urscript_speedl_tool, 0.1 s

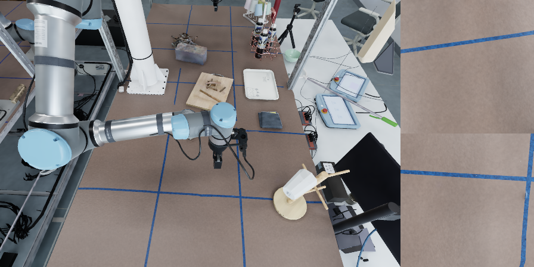R 68 766 422, -1 100 10, 0 10 -100, 88. L 126 748 1714, 4 100 -4, -21 -3 -98, 30. Camera 990, 0 82 57, 100 0 0

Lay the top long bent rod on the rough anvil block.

speedl(in_tool([0.000, 0.000, 0.000, 0.00, 0.00, 0.00]), a=5) # right
rq_move(0) # right
speedl(in_tool([0.027, 0.284, 0.058, 0.02, -0.02, -0.08]), a=5) # left
rq_move(169) # left
